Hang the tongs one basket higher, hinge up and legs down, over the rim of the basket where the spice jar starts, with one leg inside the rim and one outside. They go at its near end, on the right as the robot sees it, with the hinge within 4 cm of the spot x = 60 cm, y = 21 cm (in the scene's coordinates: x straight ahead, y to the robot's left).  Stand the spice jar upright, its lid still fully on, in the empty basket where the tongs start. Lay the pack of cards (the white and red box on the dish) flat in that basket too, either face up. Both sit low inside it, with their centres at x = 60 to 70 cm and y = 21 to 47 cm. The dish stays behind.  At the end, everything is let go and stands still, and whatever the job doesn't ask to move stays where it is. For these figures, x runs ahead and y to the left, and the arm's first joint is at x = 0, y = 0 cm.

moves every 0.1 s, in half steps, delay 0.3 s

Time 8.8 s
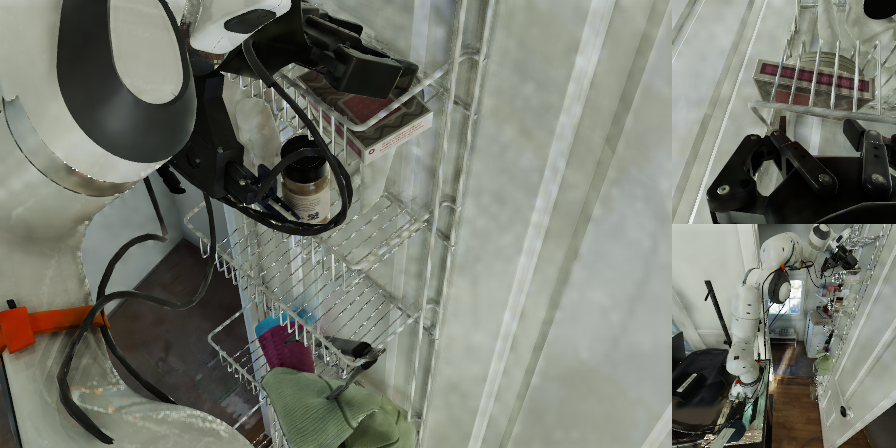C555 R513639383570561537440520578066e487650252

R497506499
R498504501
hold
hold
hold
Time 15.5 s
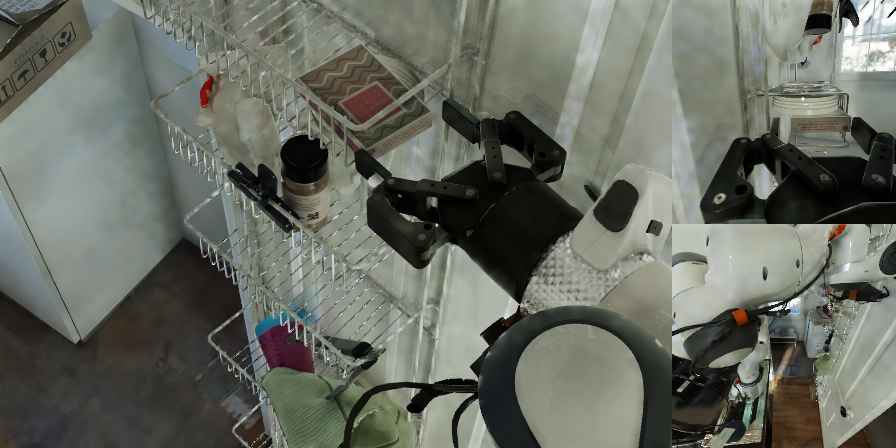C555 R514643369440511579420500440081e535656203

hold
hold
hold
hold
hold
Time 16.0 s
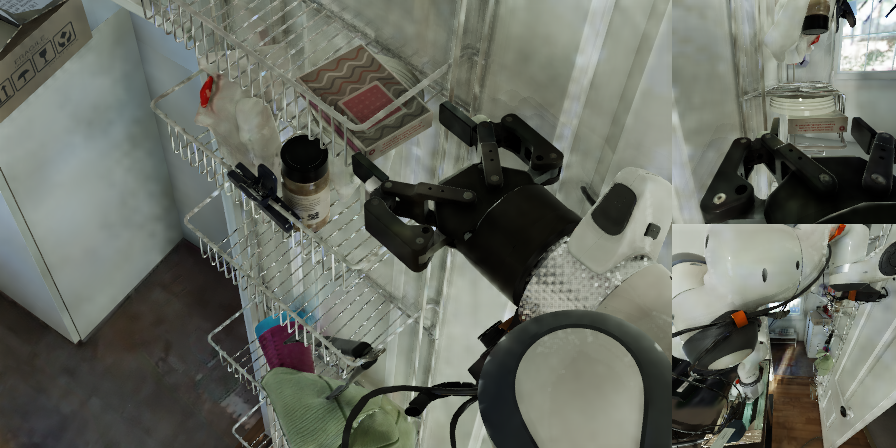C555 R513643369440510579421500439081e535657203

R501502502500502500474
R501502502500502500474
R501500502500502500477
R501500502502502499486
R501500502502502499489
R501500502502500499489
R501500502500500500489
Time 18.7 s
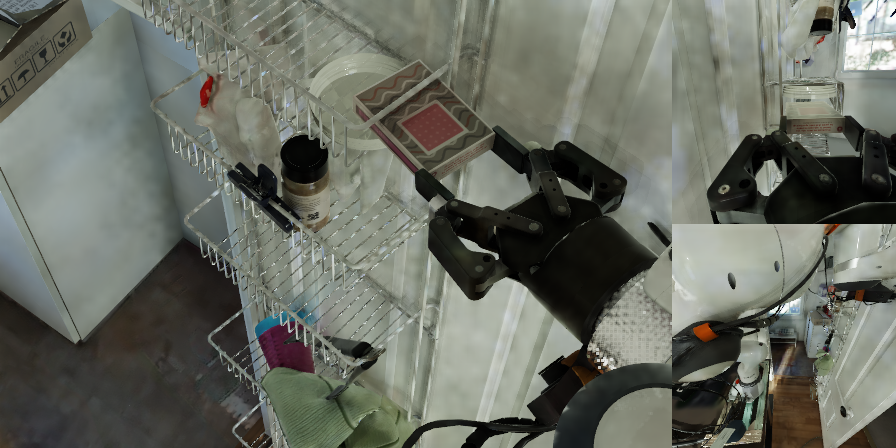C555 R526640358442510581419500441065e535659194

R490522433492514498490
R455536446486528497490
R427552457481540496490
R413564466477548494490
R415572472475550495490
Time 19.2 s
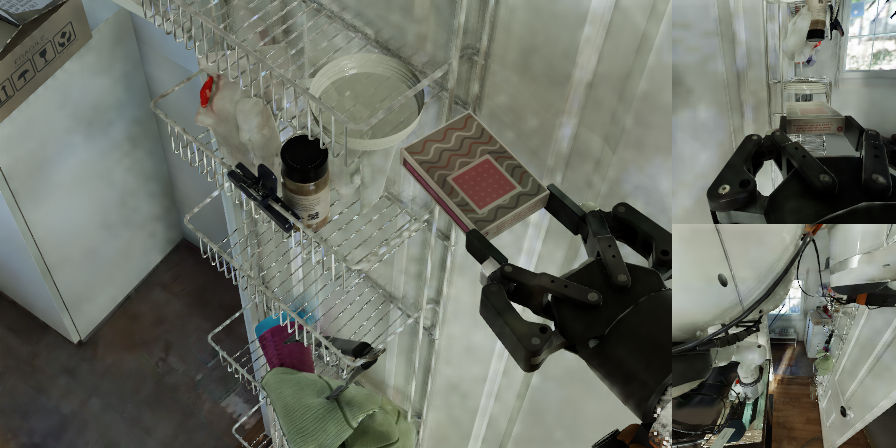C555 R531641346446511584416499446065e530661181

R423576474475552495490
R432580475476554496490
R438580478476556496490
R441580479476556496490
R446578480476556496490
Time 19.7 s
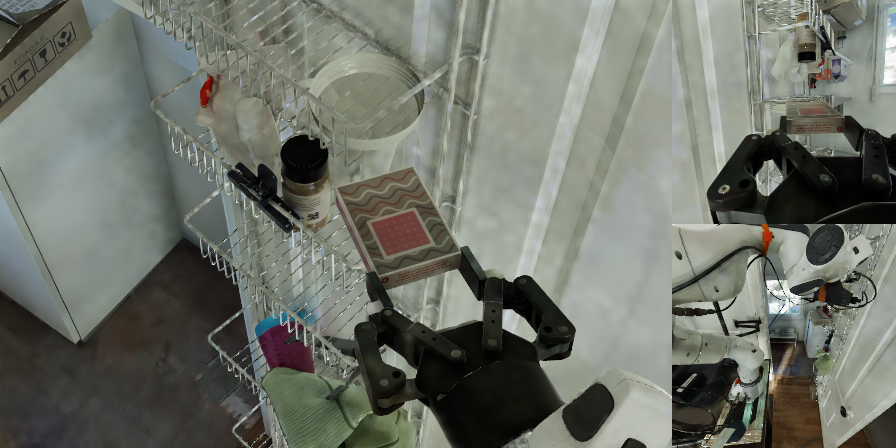C555 R514650340473523593404497473065e509657169

R451580487476556496490
R454580492477556498490
R474562493483542499490
R478562502486540500490
R477564508485538503490
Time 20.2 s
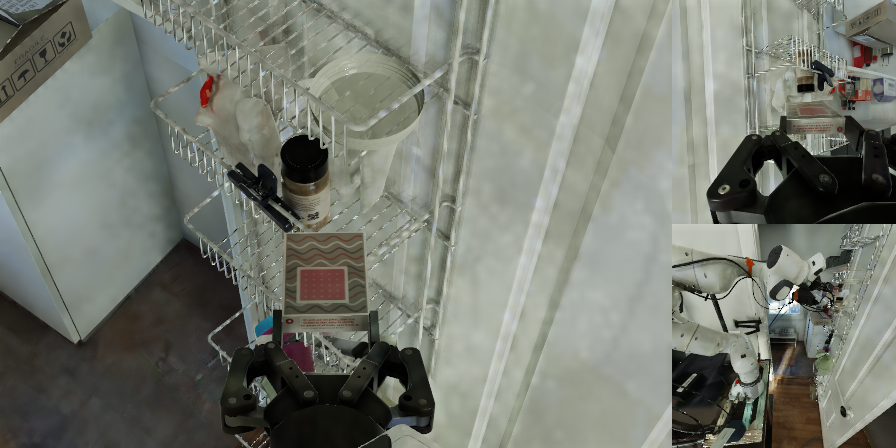C555 R498662337504537593400498505065e476655167

R474564512486536504490
R474570522486536504490
R477572531486534504490
R476574540484534505490
R487550532489526505490
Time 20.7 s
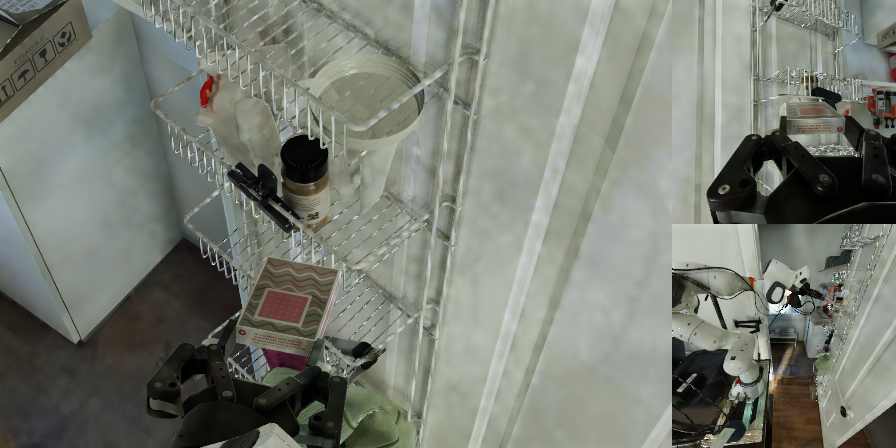C555 R490673339523543587403499526065e451659173

R486546538490526507490
R482546542490528507490
R476556551488530508490
R484542541492524505490
R485546543491526504490
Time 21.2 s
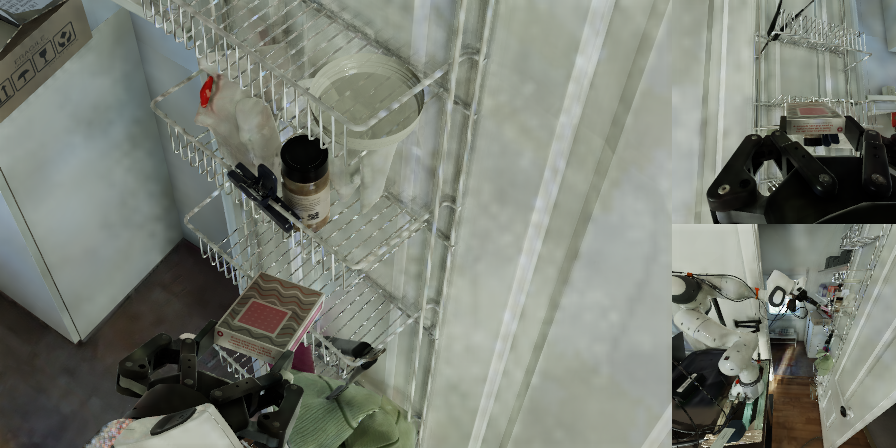C555 R484686345534550580408499540065e437663182

R482550545490526507490
R474558552488530508490e445532581
R483542544492524505490
R491544549491524504490
R497548554492524505490
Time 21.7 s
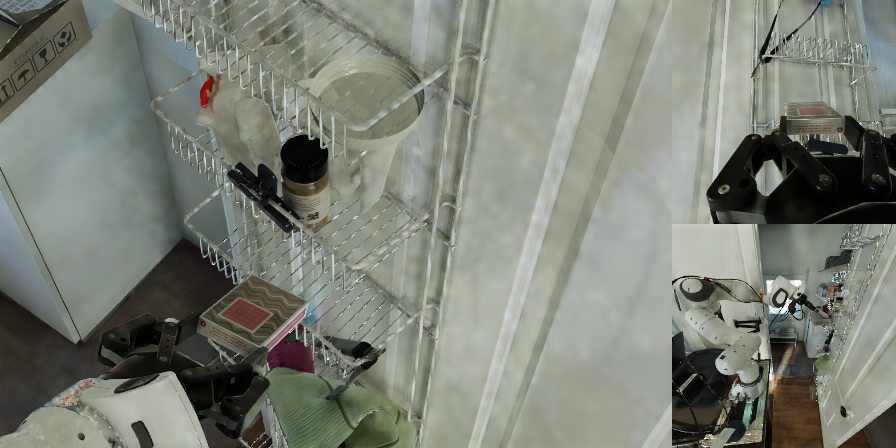C555 R478697352543555571415499552065e428668192

R498554559492526505490
R510558570492524505490
R522558574492522505490
R525542560493516504490
R535538561493512504490
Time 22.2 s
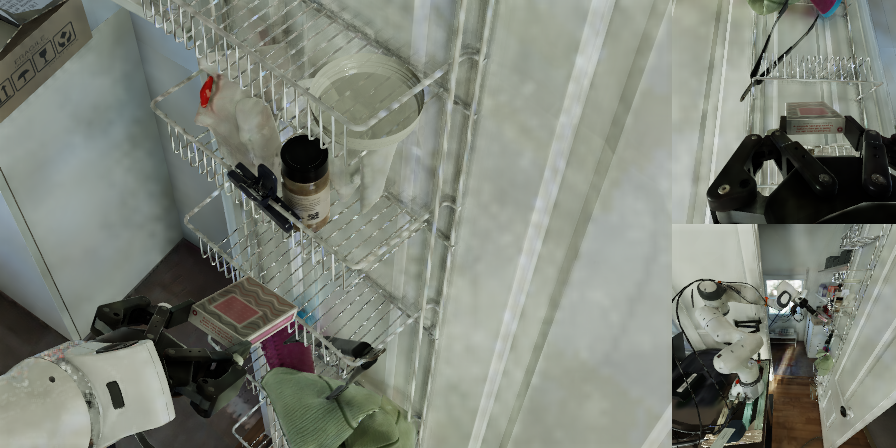C555 R475708361549560563422499562065e422671205

R541538564493508507490
R533532555494506509490
R538534561495504510490
R542536568496502512490
R532528560498500511490
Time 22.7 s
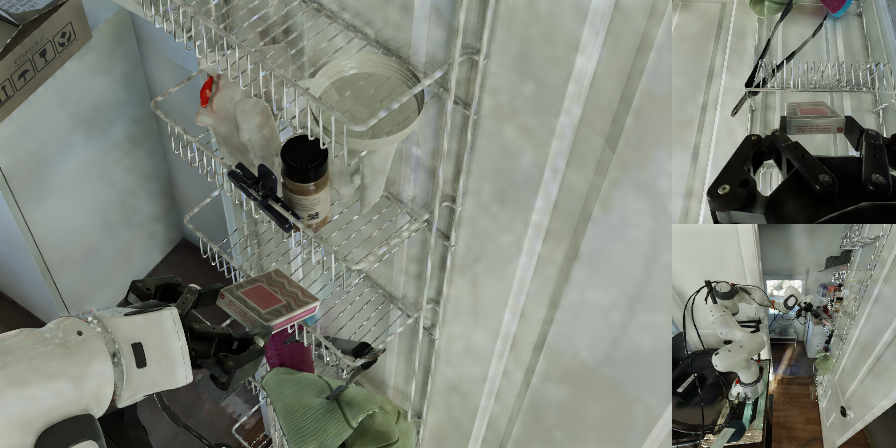C555 R482717370554562557426503567065e420673219

R538530566499498513490
R539530568499496513490
R529526560498496511490
R526526555498496511490
R520524549498496511490
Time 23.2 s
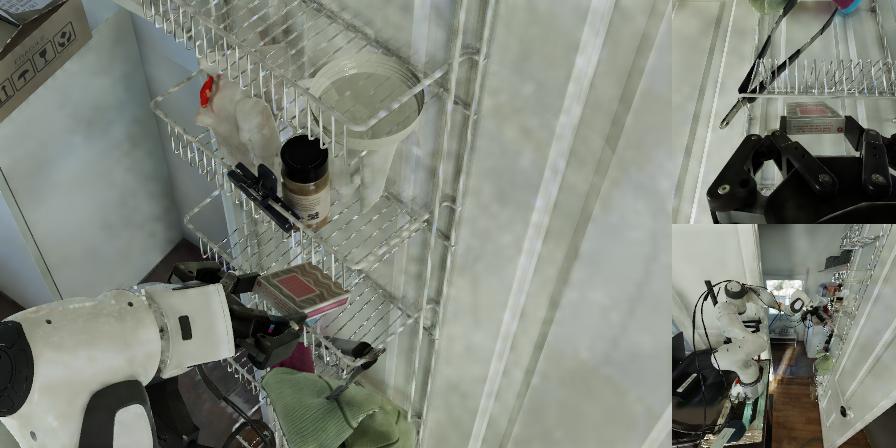C555 R490724378555564554428503569065e423673230

R512516540498494511490
R508518535498494511490
R506518532499494510490
R504518528499496510490
R502512525499496510490
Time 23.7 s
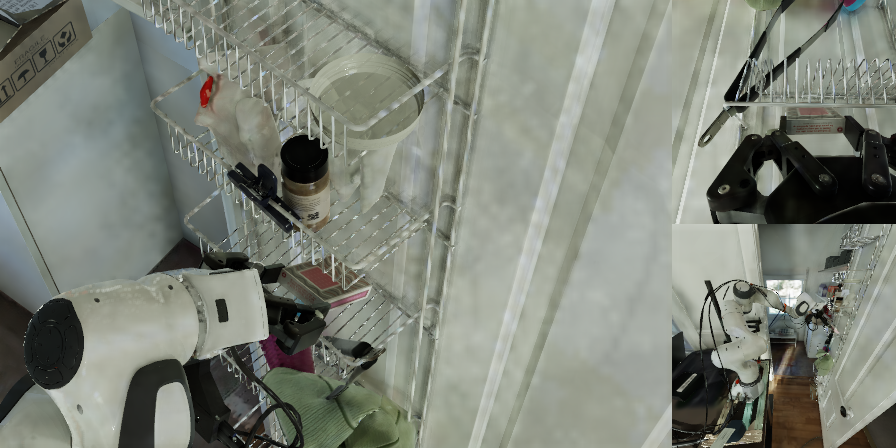C555 R495730384554565553428503569065e426672239

R501508523498496511490
R499508520497496514490
R499508520497496514490
R494512513492496517490
R491516508487496520490
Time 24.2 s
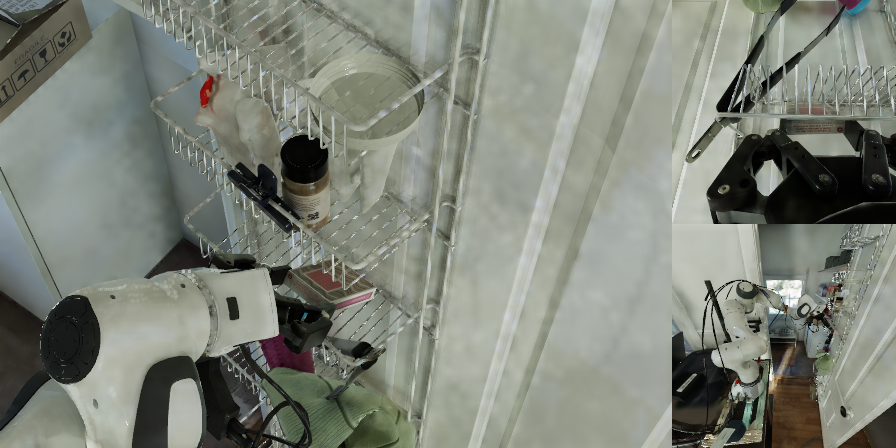C555 R496733386553566553428503569065e427672242

R489516505485498521490
R489514505487498520490
R491512504490498518490
R492512505493496514490
R492512505494496513490
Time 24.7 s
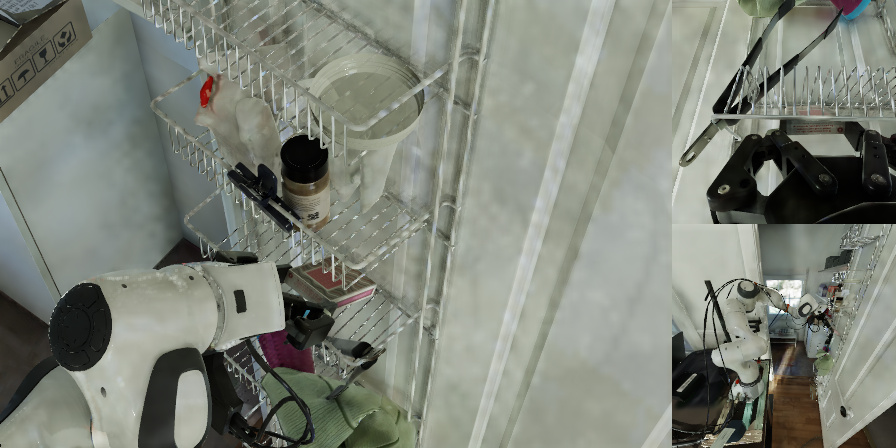C555 R496734386550570550428503569065e430670243

R492510505493498512490
R492506505495498510490
R494502506497498509490
R493500507499498506490
R492500505
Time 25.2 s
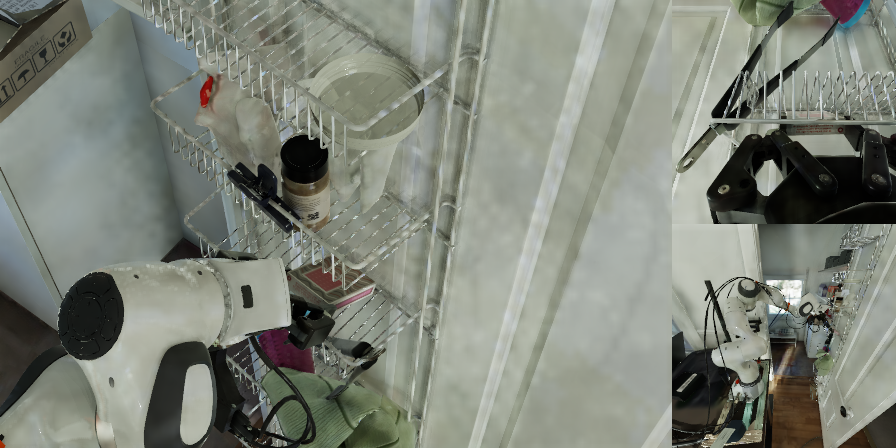C555 R496736386547574548427502568065e432668244

R492500505
R497498502
R506498498
R511498495
R511498495
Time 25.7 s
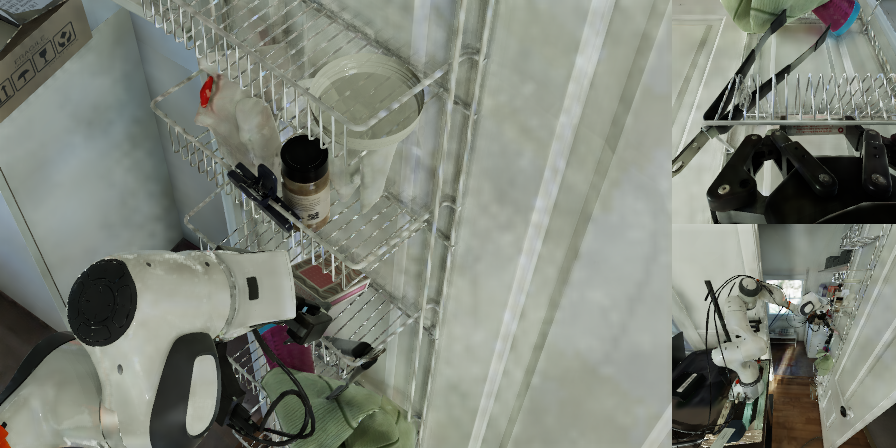C555 R493736387543576549426499567065e434666244

R511498495
R511498495502502496514
R511498495502502496514
R509496496502502496514
R508498497502502496506
hold
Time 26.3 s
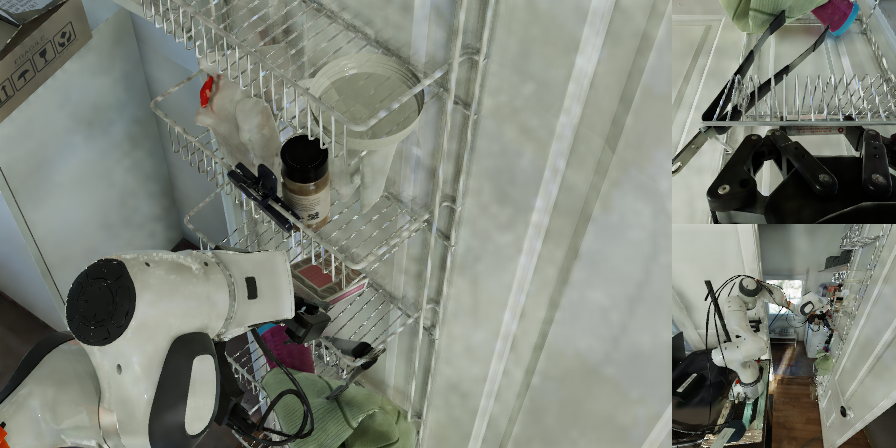C555 R494736387544576548426499567074e434667244

hold
hold
R496500498
R496500498
hold
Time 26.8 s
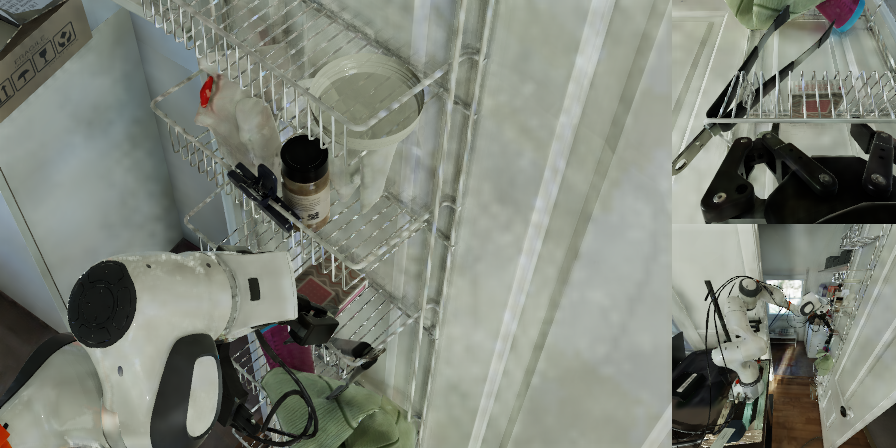C555 R495736387545575549426501568079e433667245

hold
R489482490
R479462478502500499500
R467446464503500498500
R461442451502500496500
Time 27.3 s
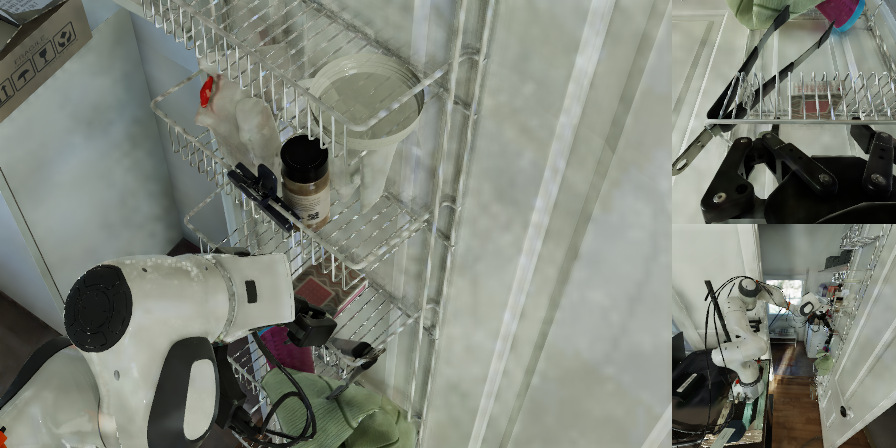C555 R494734386546574549426500568080e432667241

R459438426506502494500
R463434410508504490500
R493450402518508495460
R524470401526512500460
R541490421525512503460
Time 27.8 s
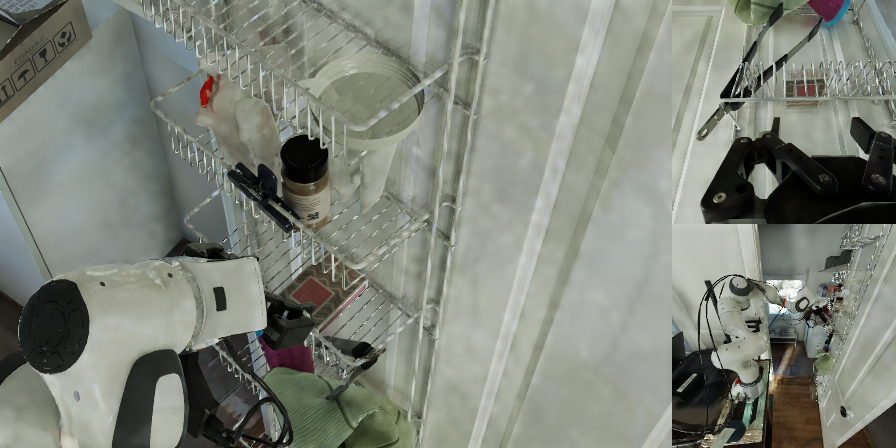C555 R487721377546569555426496567078e429666229

R562504426528512506468
R569510434530512509478
R558512446525510510486
R550516448524508511500
R538518456521506510500
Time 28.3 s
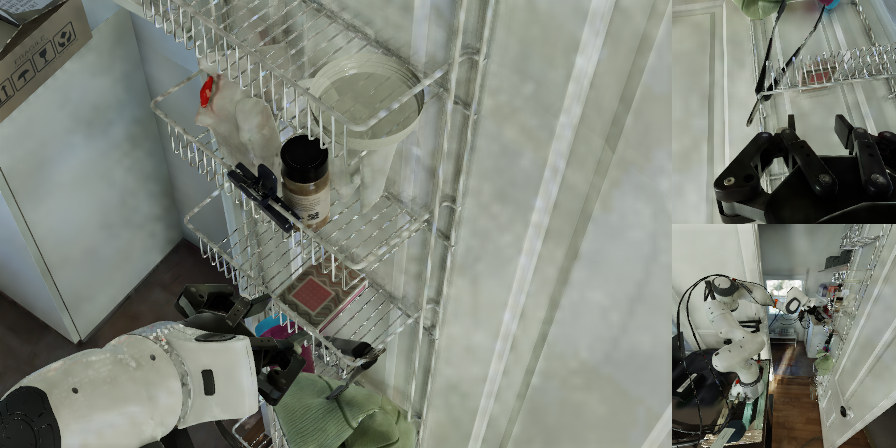C555 R493716365548560564430482569040e426666215

R531520463519504511500
R525522469515502512500
R514524481509500511500
R508524487506498513500
R505524492505498511500
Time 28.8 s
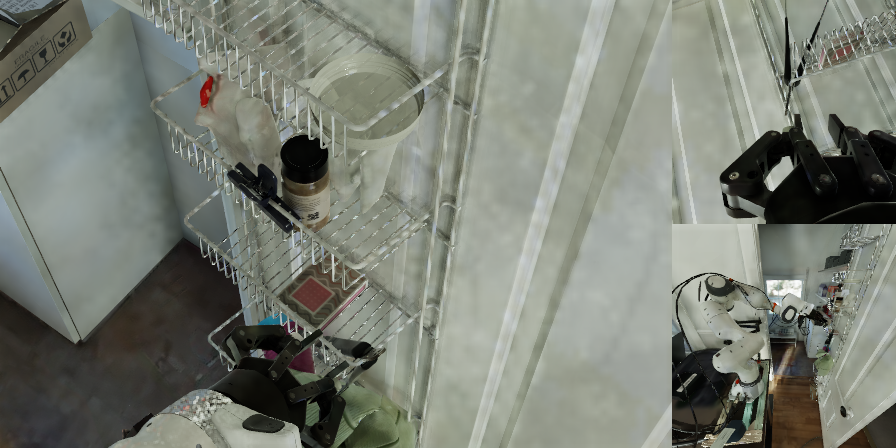C555 R503715356551549571435468569035e428664210

R506522494505498511500
R506524494504498509500
R504524495504498509500
R503524493504498509500
R500524496502498511500
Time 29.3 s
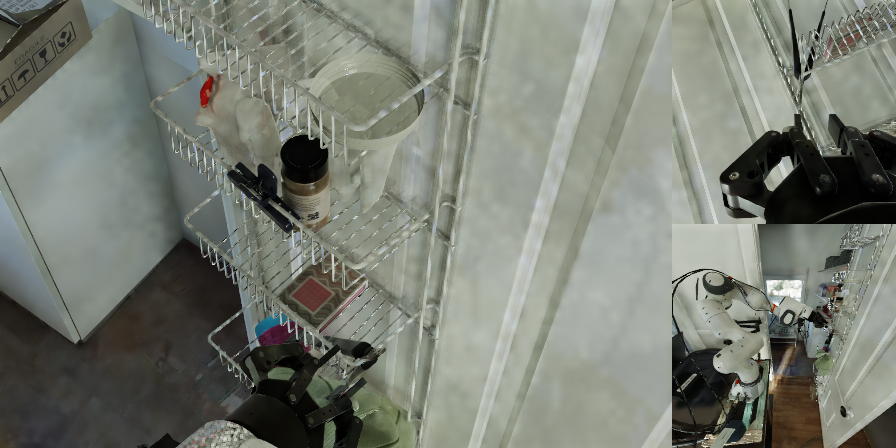C555 R507715352550546573437461567035e432660209

R496524500500496507500
R492522505497496507500
R490522507497496507500
R488520508496496505500
R488518508496496505500
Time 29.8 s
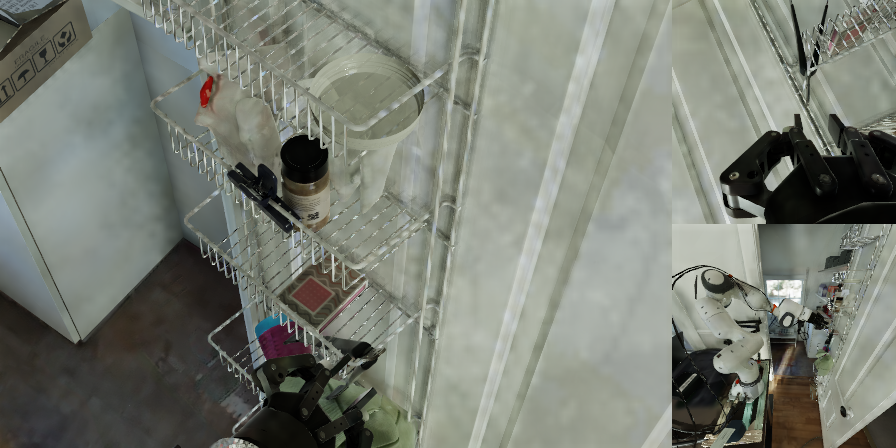C555 R508715350550544574439458567035e434658209

R491516508496496505500
R493512507
R497506507
R499500506
R499496506
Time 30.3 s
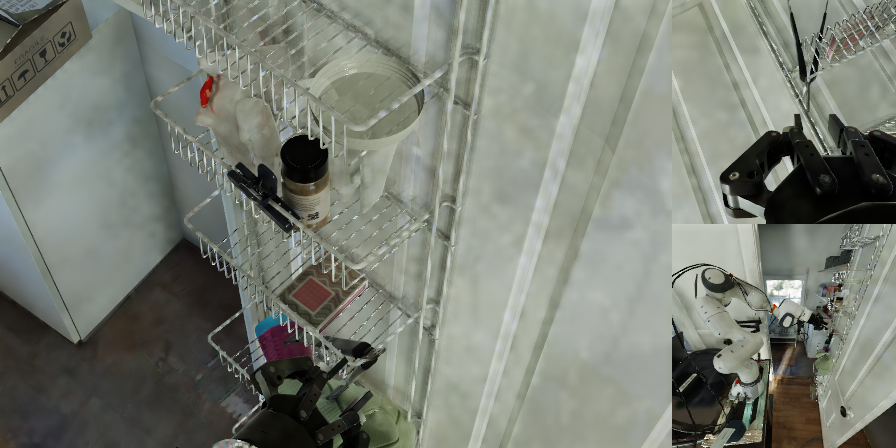C555 R507717351548547574439457567035e436656209

R499494506
R500494504
R499496503
R501498502
hold
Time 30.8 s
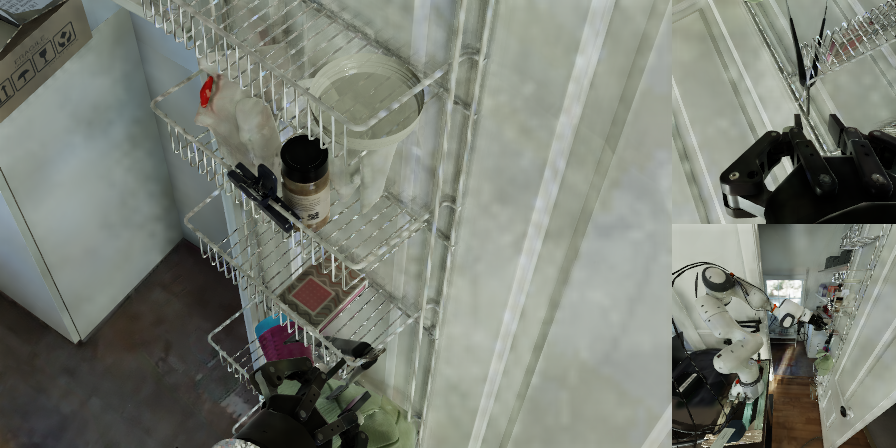C555 R507718351547547575439457566035e437655210

hold
hold
R514512517
R523522532500504500500
R522522534e509494558
R523526540
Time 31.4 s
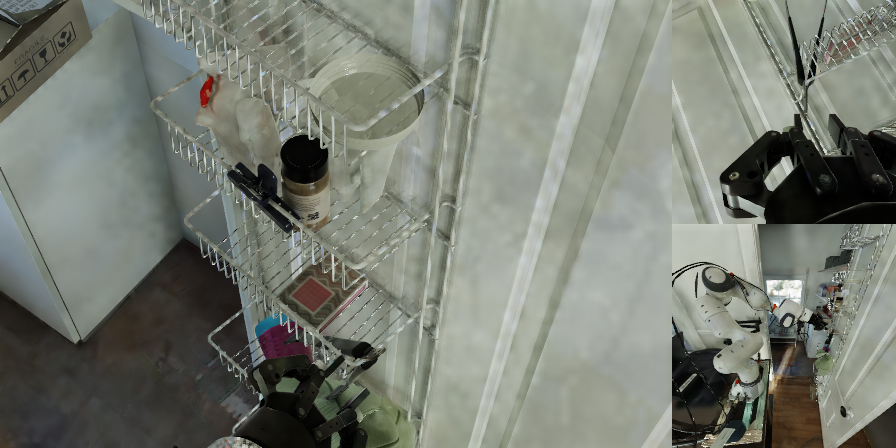C555 R507718352547547575438457566035e437655211

R517522541
R513524539
R509520532502502503500
R507518526e509500539
R504514524
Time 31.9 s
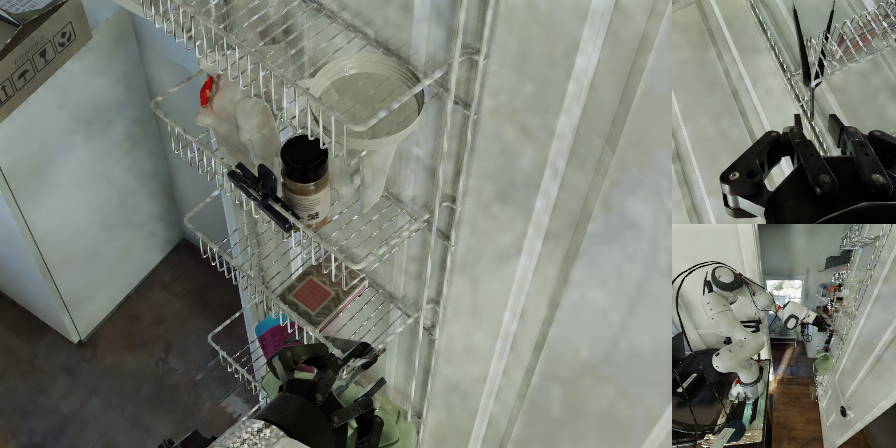C555 R511721357549547573439459567035e439654219

R504514521
R503516519
R501514516
R501514516
R503514515
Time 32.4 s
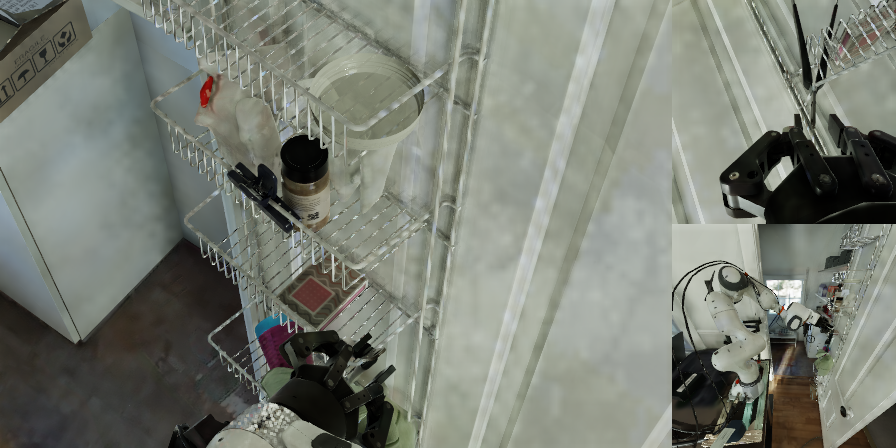C555 R514723361549547573439459568035e441654225

R500514512
R498512508
R494510506
R493510504
R493510504504502502465
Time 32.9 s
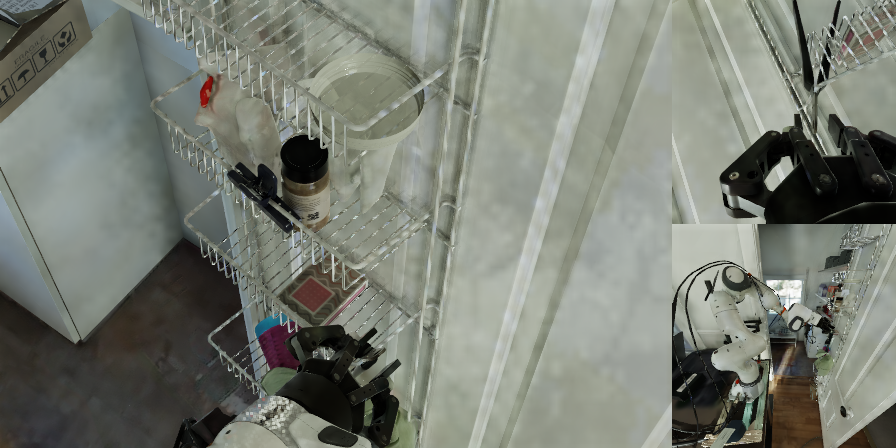C555 R515724363549547573439459568035e442654228

R495510503504502502465
R497508502501502502468
R498504501501502502478
R500500500500500500487
R498498501500500500495
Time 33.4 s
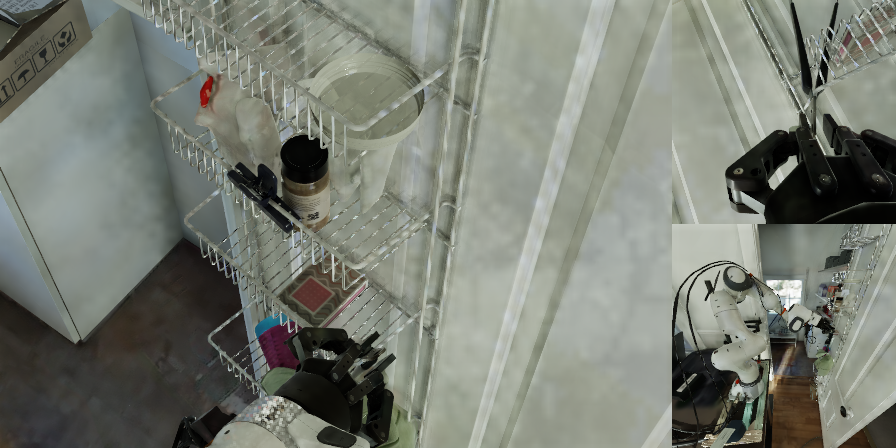C555 R514725363549547573440457568010e442654229

R497500499499500498495
hold
hold
hold
hold
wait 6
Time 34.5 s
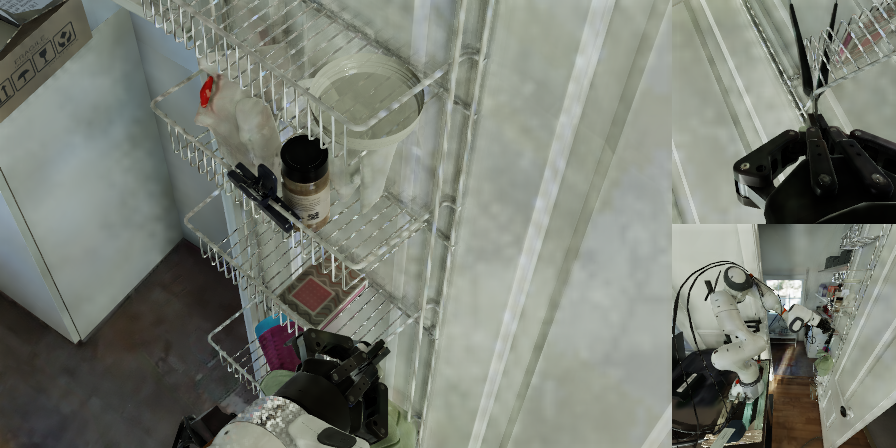C555 R514725363549547573440457568005e442654229

hold
hold
hold
hold
hold
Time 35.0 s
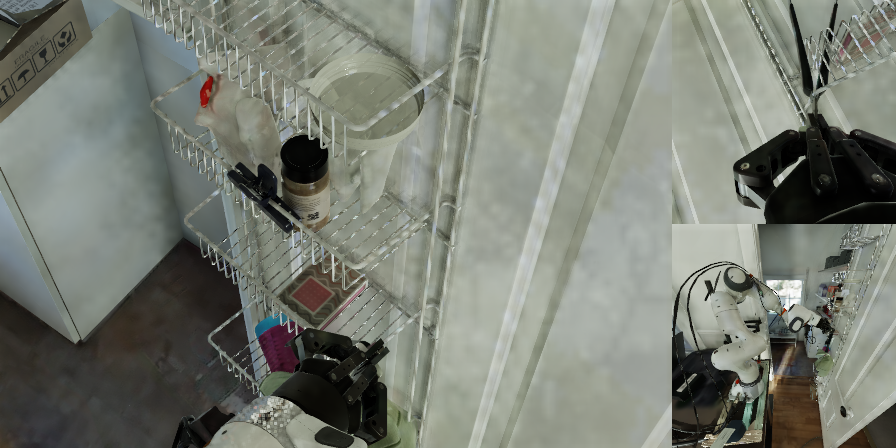C555 R514725364550547573440458568005e442654229

R510484489
R517466479
R524450470
R531438463
R533438459
R537436457
R552416455507500493495
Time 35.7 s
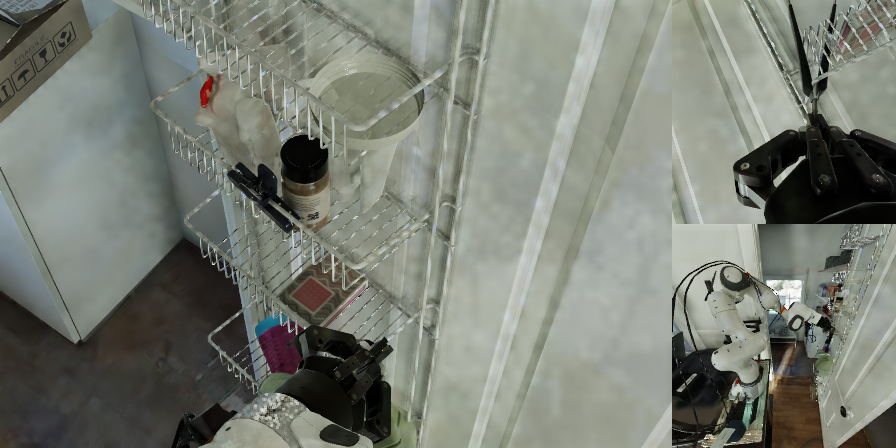C555 R515720361549548573441457568005e442653224

R551428453504500495496
R543442453
R538448452
R538444452
R537440450497500495496
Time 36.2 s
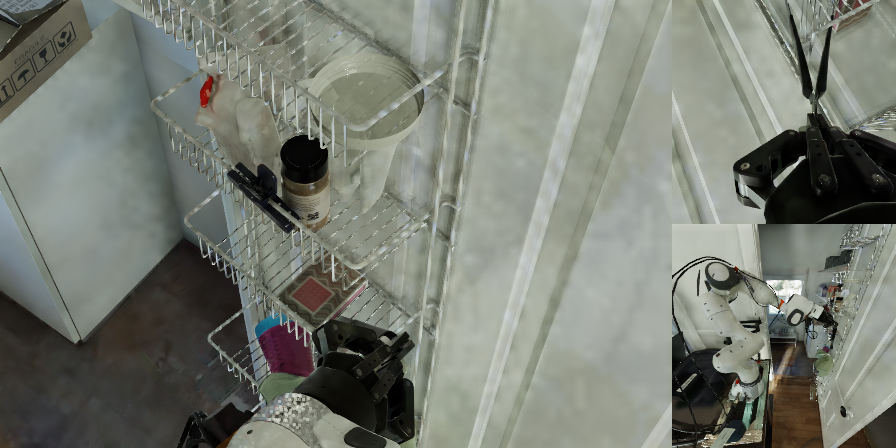C555 R520707356548547574441455567005e444651214

R538438449497500495496
R538436449497500495496
R538436449
R538436452
R541434452
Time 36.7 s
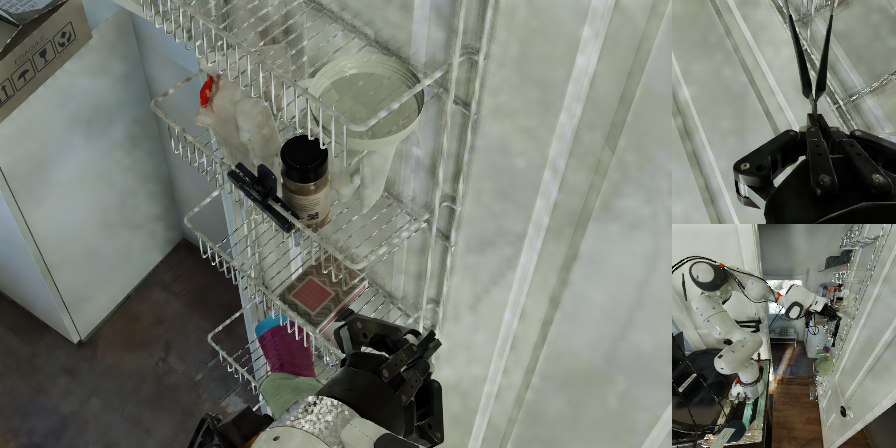C555 R525695349548547574441455567005e444651205

R541432452
R546428449
R546426446
R548426445
R548426445
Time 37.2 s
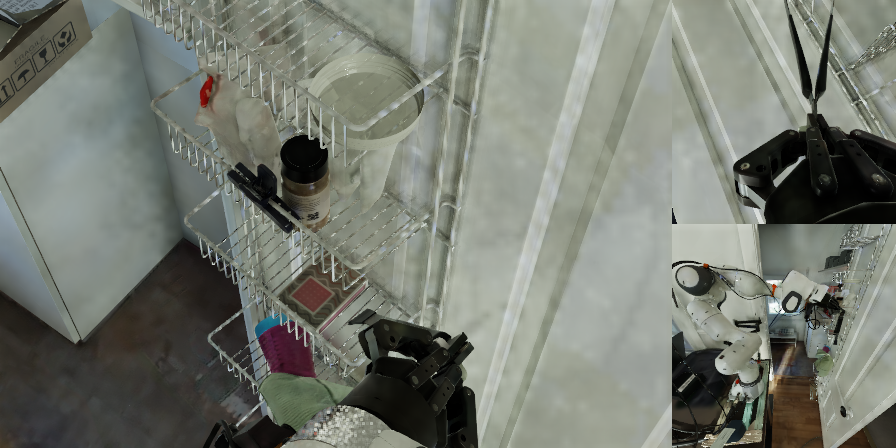C555 R531681341549546574441456567005e442654197

R540424448497498495496
R535422451496498493496
R504408462494498480496
R478396469492498469496
R456386476490500459496
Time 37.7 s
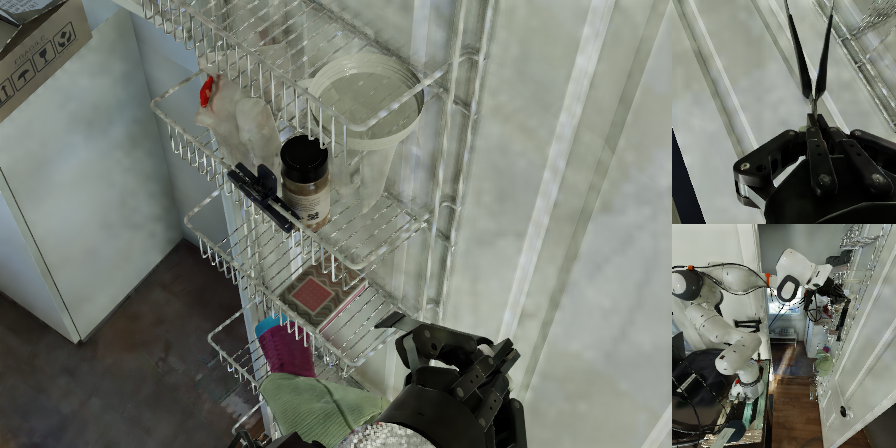C555 R537665331550546574440456567005e439658190

R447380477489504454496
R441382483488508453496
R441382490488510453496e444544531
R439386501488514455496e448538545
R437388510490516459496
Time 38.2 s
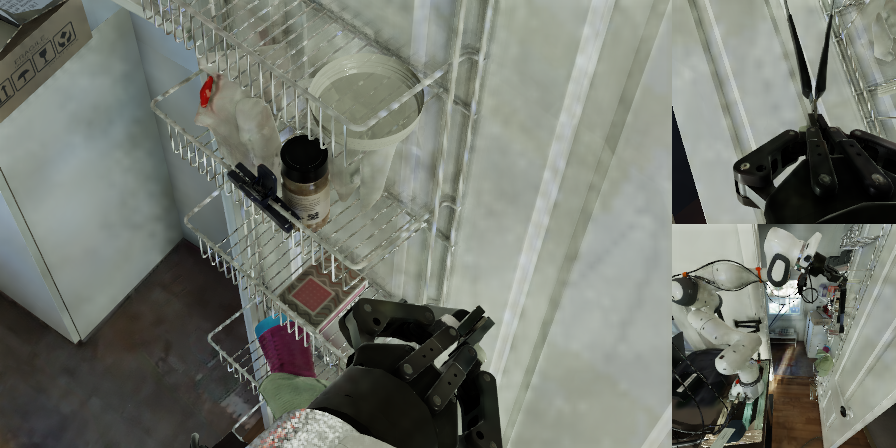C555 R524642327557536574430473567005e432665188

R435388518491518461496
R436386523492518462496
R442396528493518467496
R447406532493518471496
R458436542495514477496
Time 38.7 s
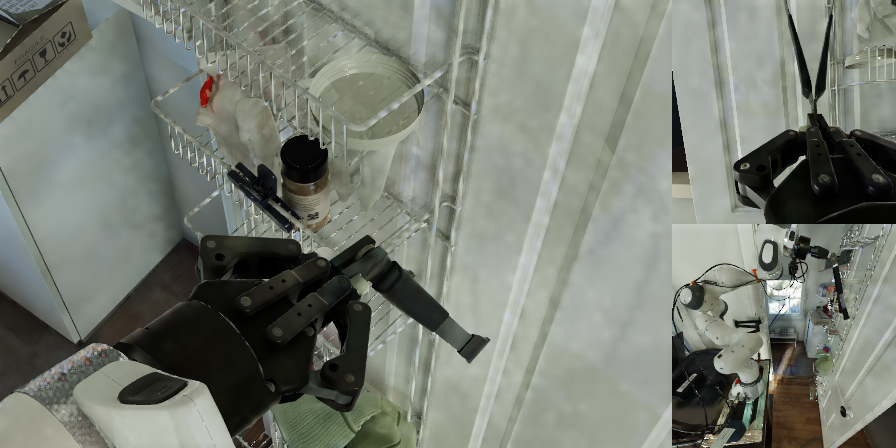C555 R505621328569522569430497571005e422673194

R465460549495512484496
R489478538497510492496
R497488535498508497496
R500490533498506497496
R500492533498506497496
